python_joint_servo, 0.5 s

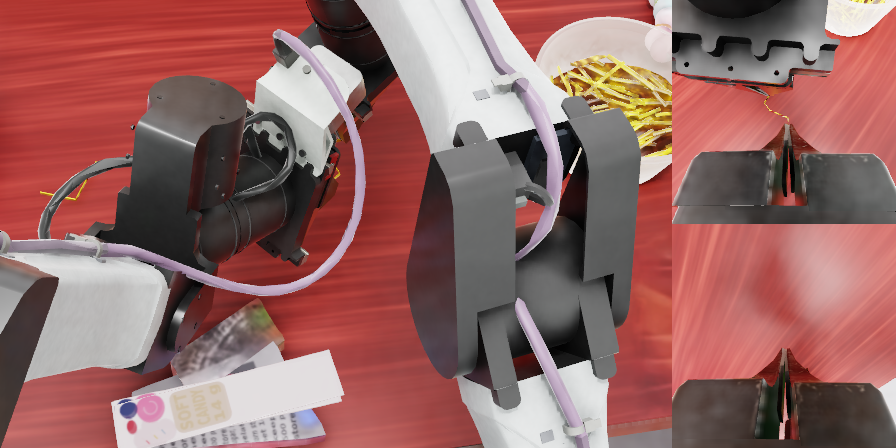R joints 17 144 143 -81 18 66, 483 -65 78, 20 -26 -94, -77 -64 1, 0. L joints -22 109 50 36 19 7, 431 -44 66, 68 -64 -37, -68 -73 1, 0. Camera -1 2 690, 53 -7 -84, -3 -100 6
right.servo_j([0.299, 2.521, 2.490, -1.413, 0.316, 1.149])
right.gripper.move(0.000)
left.servo_j([-0.392, 1.896, 0.876, 0.623, 0.335, 0.128])
left.gripper.move(0.000)

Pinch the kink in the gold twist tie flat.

right.servo_j([0.286, 2.458, 2.366, -1.333, 0.309, 1.063])
left.servo_j([-0.352, 1.889, 0.868, 0.616, 0.407, 0.159])
